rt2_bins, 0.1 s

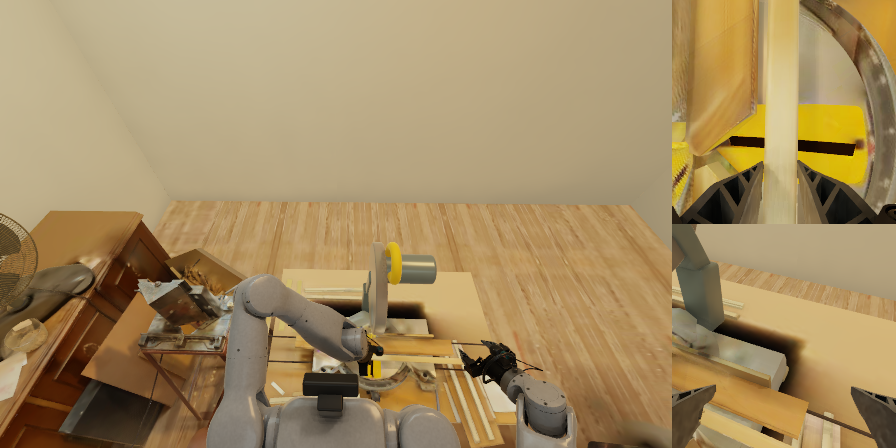R 249 -419 299, 76 25 -60, 33 -94 2, 78. L 265 -110 126, 16 -31 -94, -99 0 -16, 19. Camera -80 -26 1239, 66 4 -75, 3 -100 -2

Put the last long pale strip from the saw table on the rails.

0 128 128 128 128 128 128 0 128 132 134 129 120 119 255
